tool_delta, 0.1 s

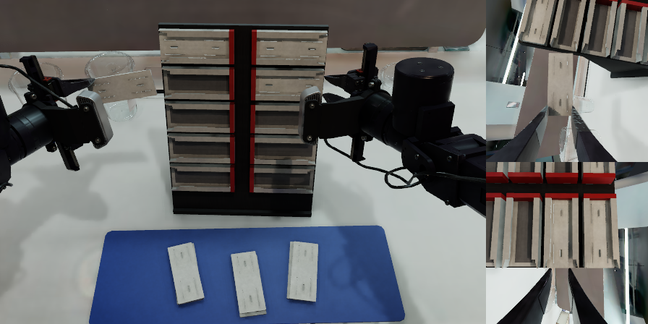R 128 475 544, -46 30 83, 1 -94 34, 23. L -231 483 541, 50 22 84, 17 92 -34, 38. Camera 708, 0 77 64, 100 1 0

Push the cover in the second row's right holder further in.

R499498494500496507500 L500500500500500500489
